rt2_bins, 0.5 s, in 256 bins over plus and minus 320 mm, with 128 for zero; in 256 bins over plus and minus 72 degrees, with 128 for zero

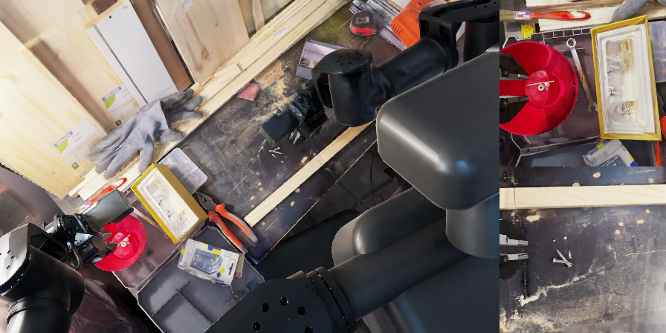R 310 -18 56, -5 14 -99, 98 21 -2, 10. L 258 477 119, 2 -13 -99, -99 -17 0, 18. Camera 63 232 956, 24 -12 -96, -44 -90 0

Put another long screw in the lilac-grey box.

0 130 136 122 118 126 139 229 128 128 128 128 128 128 209
